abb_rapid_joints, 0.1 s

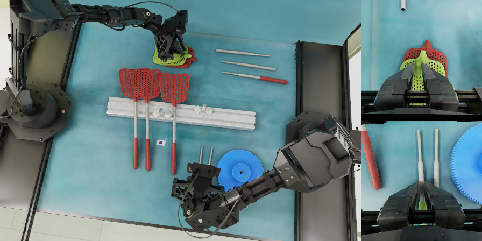R joints 37 37 -2 -26 81 139, -159 -88 14, 57 -4 -82, -6 -100 1, 8. L joints 43 31 9 -59 33 90, 288 12 24, -3 -64 -77, -100 3 1, 9. Camera -239 -27 897, 29 2 -96, 11 -99 1
T_ROB_R: MoveAbsJ [36.6,37.0,-2.4,-26.1,80.7,138.6], vmax, fine, tool0;
T_ROB_R: g_MoveTo 8.4;
T_ROB_L: MoveAbsJ [42.7,31.2,9.2,-58.7,33.1,90.4], vmax, fine, tool0;
T_ROB_L: g_MoveTo 8.8;

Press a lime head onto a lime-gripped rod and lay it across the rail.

T_ROB_R: g_MoveTo 0.0;
T_ROB_L: MoveAbsJ [42.7,31.2,9.1,-58.3,33.1,90.0], vmax, fine, tool0;
T_ROB_L: g_MoveTo 0.0;
